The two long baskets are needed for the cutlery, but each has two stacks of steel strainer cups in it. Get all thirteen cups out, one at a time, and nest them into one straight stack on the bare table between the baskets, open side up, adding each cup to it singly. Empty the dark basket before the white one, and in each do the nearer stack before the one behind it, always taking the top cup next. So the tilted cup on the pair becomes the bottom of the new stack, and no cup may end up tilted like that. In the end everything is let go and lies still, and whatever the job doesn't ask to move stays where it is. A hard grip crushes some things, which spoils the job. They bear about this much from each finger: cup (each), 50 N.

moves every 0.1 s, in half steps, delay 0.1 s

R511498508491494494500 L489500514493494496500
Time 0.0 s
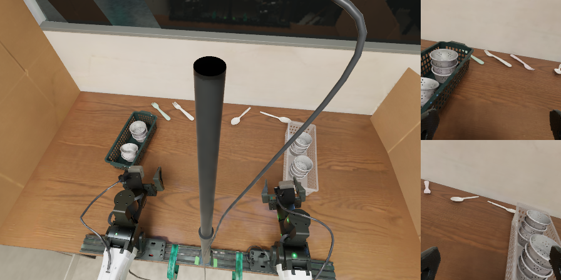C556 R566687332501509600596472502092 L446690345511515598598481492092

R523494520484490490500 L478500528484486490500
R533484535466472478500 L459498550464470479500
R529458545457452466500 L445474564456456471500
R524446552449434455500 L436454577452440464500
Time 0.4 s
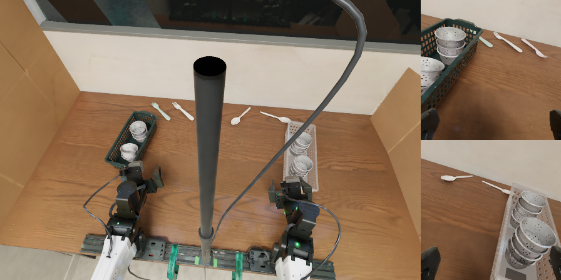C556 R577691335503534594595470508092 L442696351503538593597475507092

R517448554446422449500 L430456577447430459500
R524442558449418441500 L430460574446424458500
R539440561453420437500 L431458575447422457500
R554446562453422434500 L434454578452420458500
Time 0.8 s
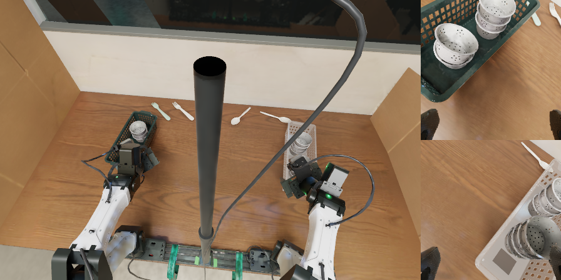C556 R580689341479573566579473555092 L432697360485576563581473552092

R567456560451426432500 L437456581450422459500
R575468566447428431500 L437464587449422461500
R584478566443430433500 L438472594450424462500
R590508566444438440500 L441502597454430464500
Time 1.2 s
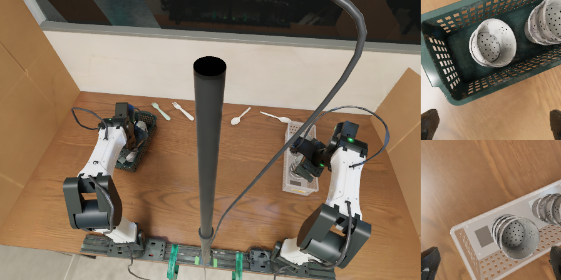C556 R589683349483595527546483587092 L421695370483597518548492588092

R592534563449446447500 L441530594457438466500
R567560541466464463500 L462556561474458478500
R543574522481478476500 L482572533490476487500
R521556507493488487500 L497550509499490493500
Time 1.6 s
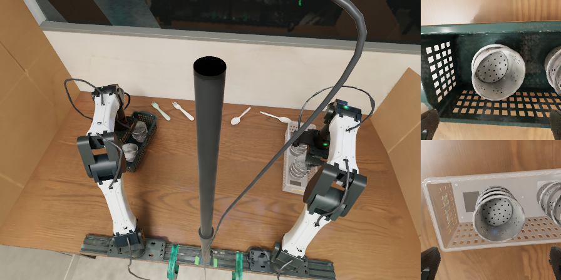C556 R598690356497600504525497597092 L414703379493600493525509596092

R507550499491492494500 L500538500499494496500
R501532501494494497500 L500526497497496497500
R501522504497496497500 L497516497
R500516506 L497510500
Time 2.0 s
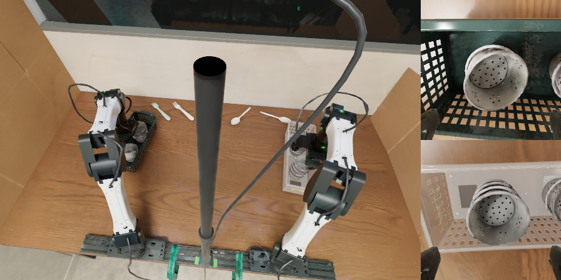C556 R600696356500600502523498597092 L415708379495600492523509597092

R499514504 L497508503
R499512504 L497508503
R497512506 L497506503
R499510504 L496506501
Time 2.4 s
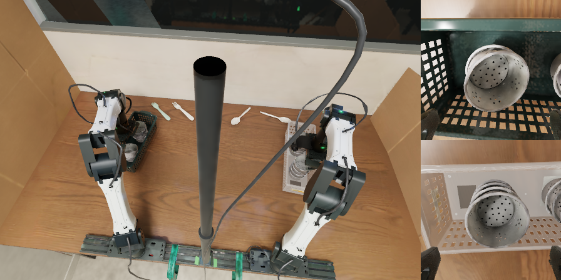C556 R600697357500600502522498598092 L415709379496600491523509597092

R500508503 L496504501
R501508501
hold
hold
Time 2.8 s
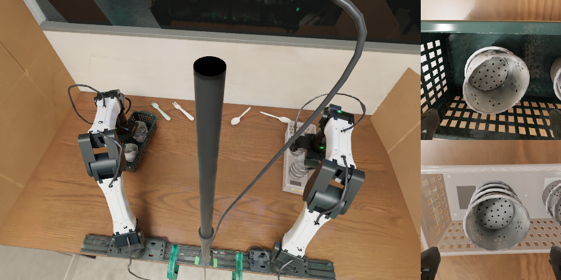C556 R600698357500600501521499598092 L414710379496600491522509597092

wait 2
L497510503
L492520506499500499500
L492536500494502497500
L493546496491504497500
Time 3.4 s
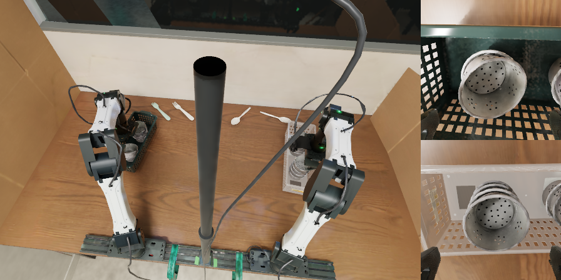C556 R600698357500600501521499598092 L413711380496600492521509597092

L497548492491506497500
L500550489489506497500
L501542490491506497500
L500534492496506499500
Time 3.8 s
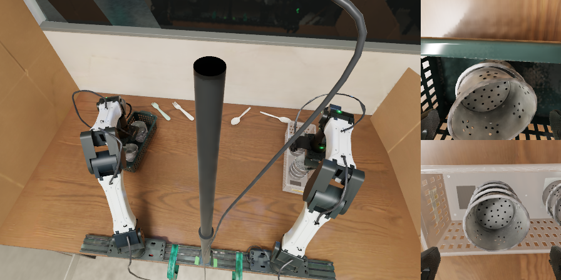C556 R600698357500600501521499598092 L412719380497599487521513597092

L501518493497506500500
L501506493
L501500496
L501500496
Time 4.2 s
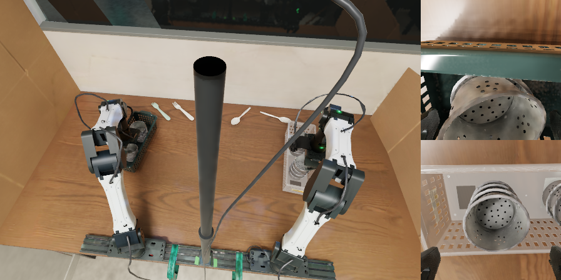C556 R600698357500600501521499598092 L412723379498599486522514597092

L501500496
L501502496
hold
hold
hold
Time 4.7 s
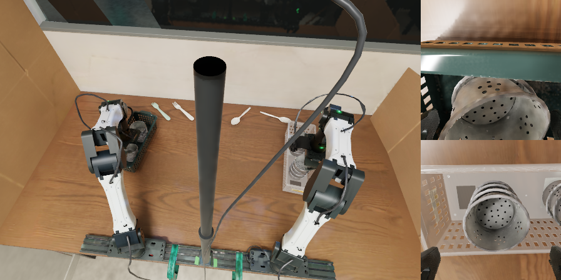C556 R600698357500600501521499598092 L413723379498599486524514596092

hold
L500496500500500500495
L500496500500500500495
L501496501500500500492
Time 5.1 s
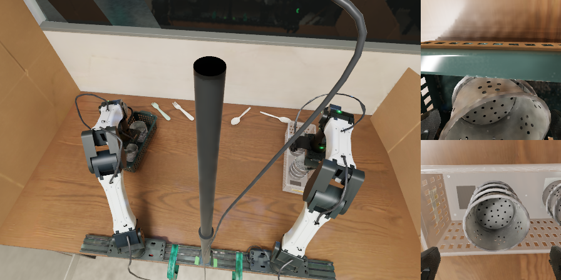C556 R600698357500600501521499598092 L413723378498599486524515596088

L500498503501500499492
L500498503503500500492
L500498503501500499492
L500498500500498500492
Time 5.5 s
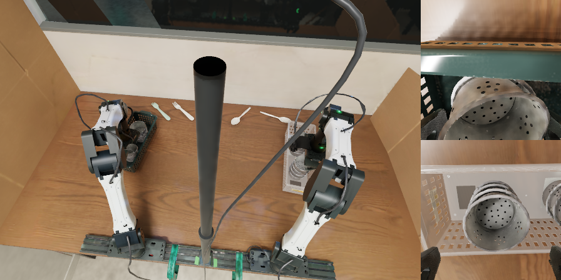C556 R600698357500600501521499598092 L413723379498599486524514596076

L500496500500498500492
L500498503501498501492
L500498503501498501492
L499498501500498500495
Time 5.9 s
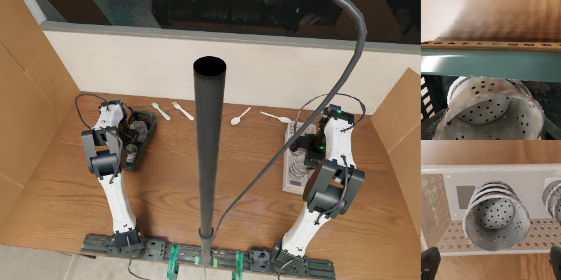C556 R600698357500600501521499598092 L413723379498599486524514596072

L497470511506500500506
L495444523511500503500
L495410523511500503500
L496388516509500503500
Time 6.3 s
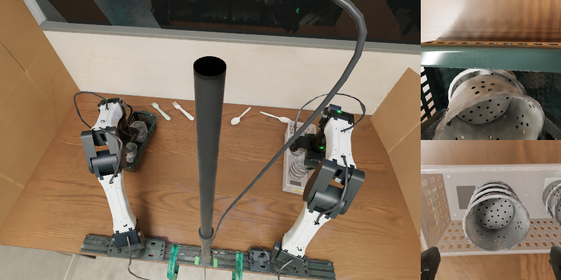C556 R600698357500600501521499598092 L412718380498599487524513596072

L526378522513504501500
L555382532517508500500
L601422535516514496500
L642458539513520493500
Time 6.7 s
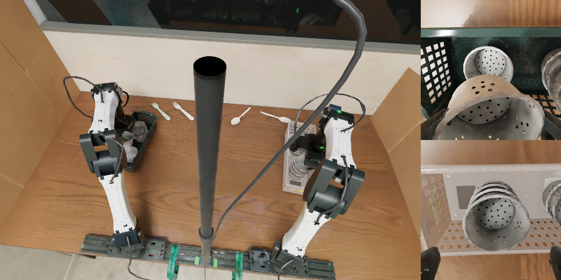C556 R600698357500600501521499598092 L417700384496600493527508596072

L664488524506522489500
L667496516507522487500
L664504504507522487500
L664508496508524486500
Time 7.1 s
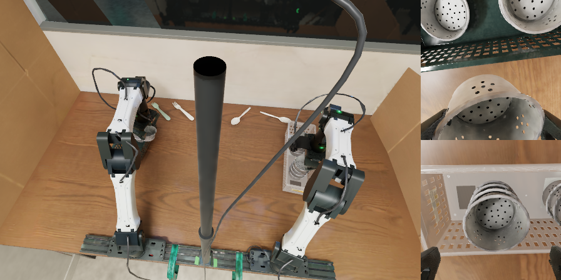C556 R600698357500600501521499598092 L444700388501600497542502591072

L667504482510526484500
L667494476514526486500
L664486465517524486500
L662488458517524486500
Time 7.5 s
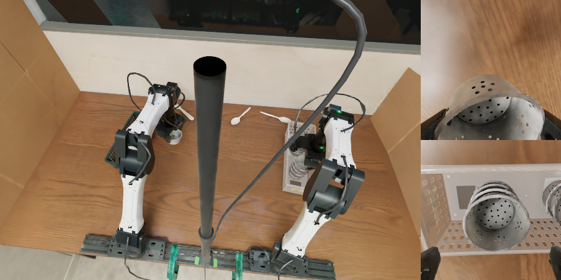C556 R600698357500600501521499598092 L471705387507600502556495583072

L658498445514522486500
L654510438513520487500
L649516425511518489500
L646514417510516490500
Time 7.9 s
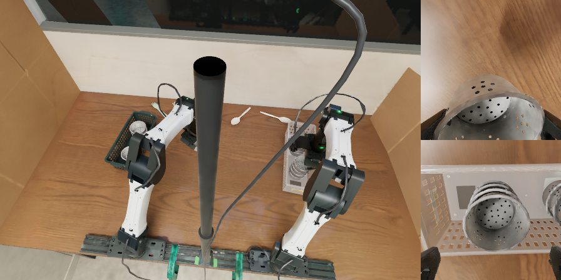C556 R600698357500600501521499598092 L497710379513599508567485573072

L631520413508508491500
L618528414507502493500
L581540429504498496500
L549550447506494497500
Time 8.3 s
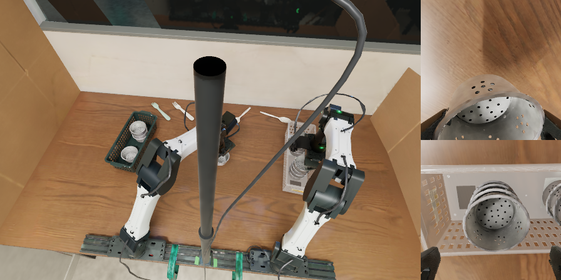C556 R600698357500600501521499598092 L519718366519598509571480567072

L521544467504492499500
L505534477504494501500
L506510486
L504500490
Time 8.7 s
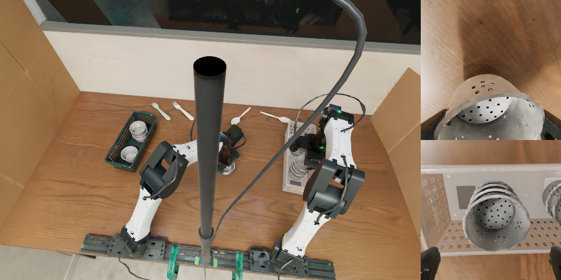C556 R600698357500600501521499598092 L521726362520597511569479569072

L504492493
L504492493
L504492493
L504492493
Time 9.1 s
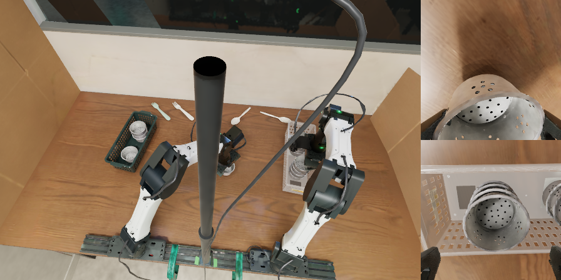C556 R600698357500600501521499598092 L521727362519598511569479569072

L503490494
L503488500
L501488501
L503488503
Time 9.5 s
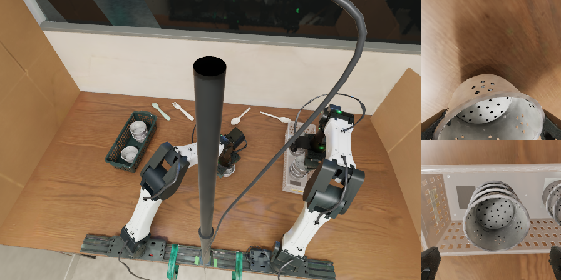C556 R600698357500600501521499598092 L522727361518598512569479569072

L501492501
hold
hold
hold
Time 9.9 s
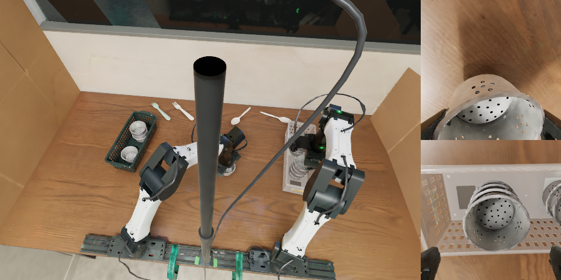C556 R600698357500600501521499598092 L522725361519597513569478569072

L499506499499500501500
L497512497
L497516497497500503500
L496520496496500504500
L496524496494500506500
L496526496494500506500
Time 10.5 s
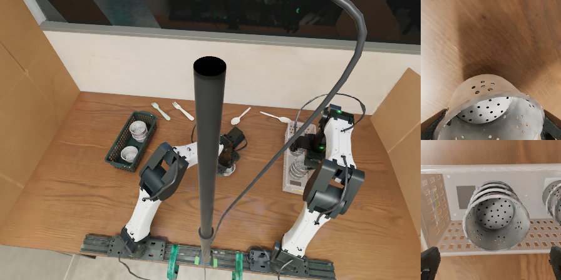C556 R600698357500600501521499598092 L522726361519597513569478569072

L496532496493500507500
L494538494492500509500
L493542493492500509500
L493546493492500509500
L491552492490500510500
L490556490489500511500
L490558490489500511500
L490556490489500511500
L490552490490500510500
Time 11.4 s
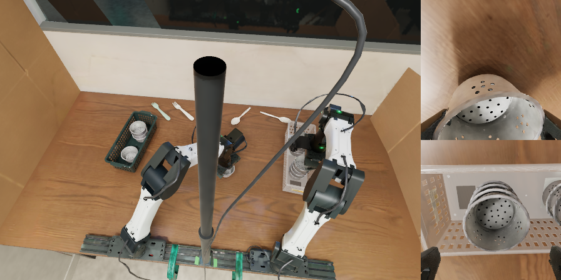C556 R600698357500600501521499598092 L521729361517598511569480569072

L490552490489500511500
L490554490489500511500
L490556490489500511500
L490556490489500511500
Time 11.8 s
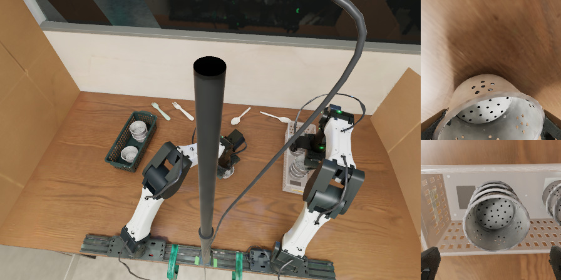C556 R600698357500600501521499598092 L521730361516598510570482569072

L487562487487500513500
L500500500500500500500
hold
L497504497
L499504499
L497504497499500501520
L497504497499500501520
L497504497499500501512
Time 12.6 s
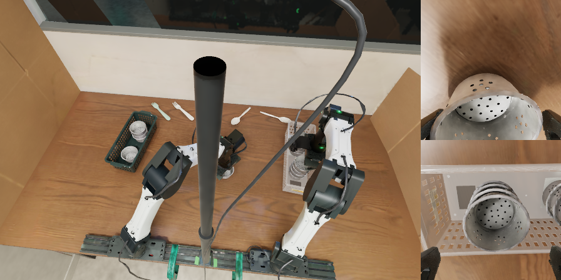C556 R600698357500600501521499598092 L521730361516598510570482569091

L499504499
L507470507503500497500
L514438514508500491500
L513410513510500490500
L511388511510500490500
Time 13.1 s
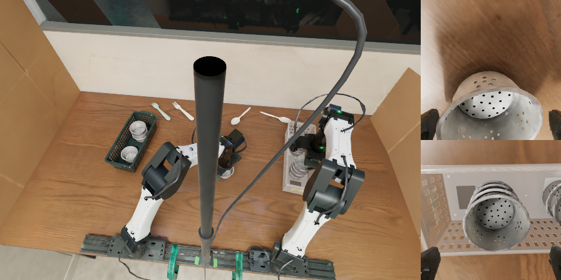C556 R600698357500600501521499598092 L521726360517598511569481569091

L489378514506496494500
L470378521504492499500
L430408551501486501500
L397438581501482504500
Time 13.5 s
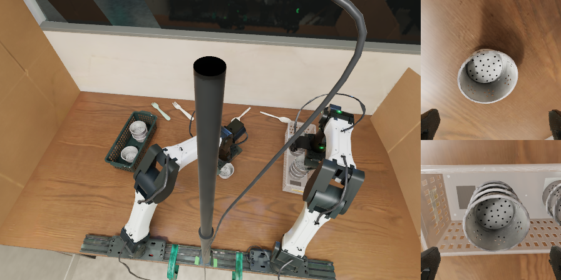C556 R600698357500600501521499598092 L517708360516598510568481571091

L365470594499478507500
L358486587497480511500
L356490572496480513500
L355488568497480514500
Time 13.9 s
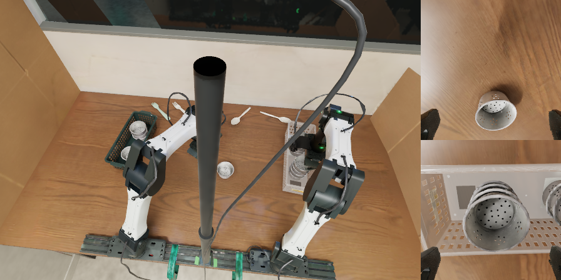C556 R600698357500600501521499598092 L494705372509599509557488581091

L351488561497480514500
L349484556497480514500
L349484545497480514500
L349486539497478514500
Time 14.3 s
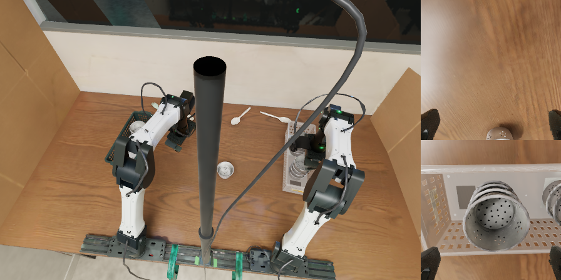C556 R600698357500600501521499598092 L469702380501600507545494589091

L347488527496478516500
L345488521496480516500
L345490512496482516500
L344492507496484513500
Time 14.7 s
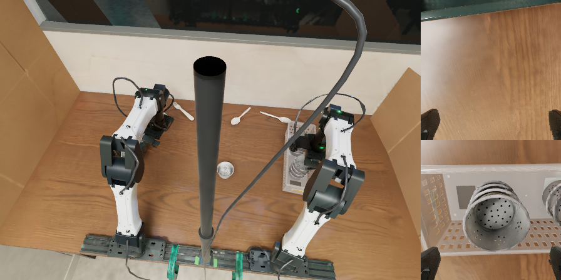C556 R600698357500600501521499598092 L445700382493600504532498595091

L347500498497486511500
L350506493496488510500
L374524488496496507500
L399542485496500504500
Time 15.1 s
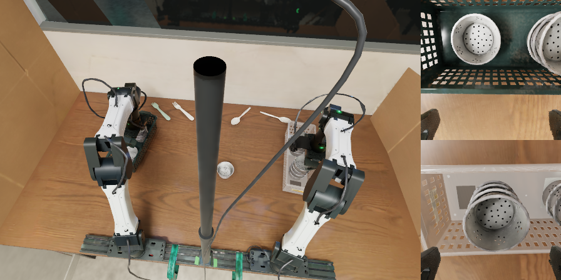C556 R600698357500600501521499598092 L421700381488599502522500598091

L433548485494506503500
L455540486496506501500
L472522492
L479510493
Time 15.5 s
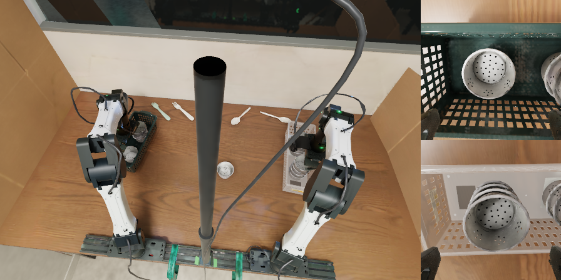C556 R600698357500600501521499598092 L414707379487599500523503597091

L483500497
L484498499
L483498497
L482498499
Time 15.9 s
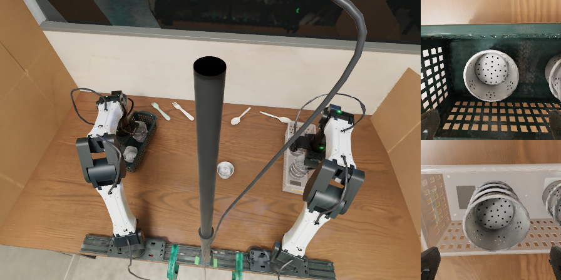C556 R600698357500600501521499598092 L414707378487599500524503597091

L486498500
L492498500
L499498501
hold
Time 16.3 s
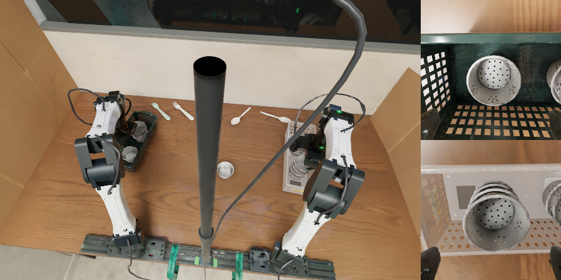C556 R600698357500600501521499598092 L412707378487599500524503597091

hold
L499510501
L499520501
L499540496
L500556492
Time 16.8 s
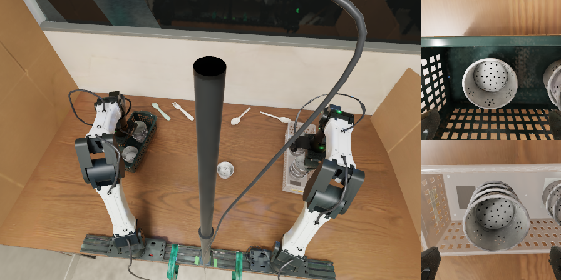C556 R600698357500600501521499598092 L412710379487599502524501597091

L500564489
L500566489
L500566489
L500570489493500499500
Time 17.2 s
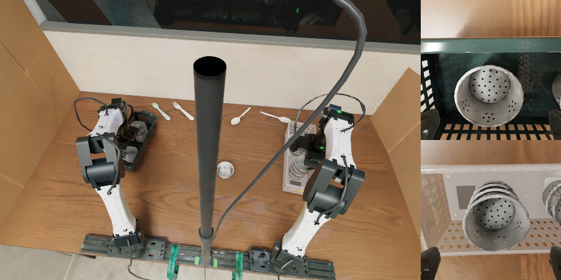C556 R600698357500600501521499598092 L411718379486599504524499597091

L501562487491500497500
L501556487490500499500
L501548487489500497495
L503542486489500497495
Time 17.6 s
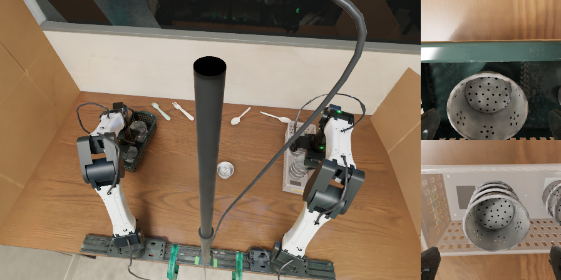C556 R600698357500600501521499598092 L411722379486599506524498597090

L504540487489500497492
L503538489489500497492
L503538489489500497492
L503536489489500497492
